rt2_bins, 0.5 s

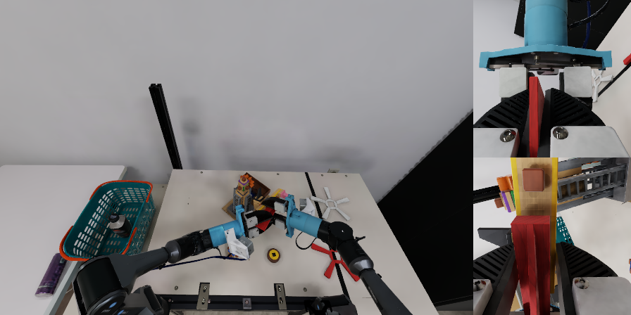R 275 -86 231, 57 75 -34, -37 -14 -92, 31. L 219 -88 255, 32 -95 3, -36 -15 -92, 6. Camera -87 36 853, 70 -2 -71, 1 -100 3

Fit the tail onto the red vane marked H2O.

0 129 127 128 128 128 127 255 128 129 128 127 129 128 255
